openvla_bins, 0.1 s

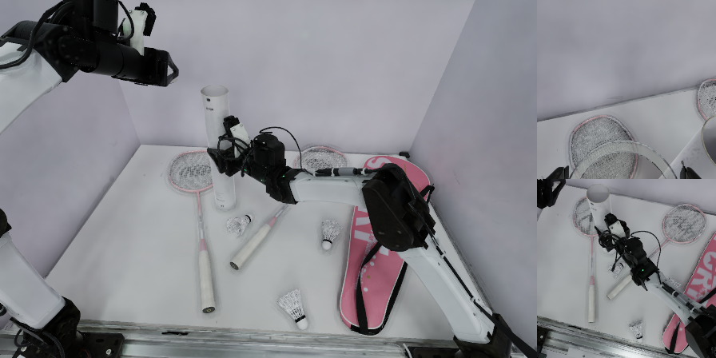R -134 -90 766, -75 -44 50, -66 48 -57, 64. L -240 -243 613, 25 -24 94, 96 21 -20, 65. Camera 670, 2 -75 -66

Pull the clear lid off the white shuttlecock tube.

128 128 128 128 128 128 156 127 144 141 126 123 123 148
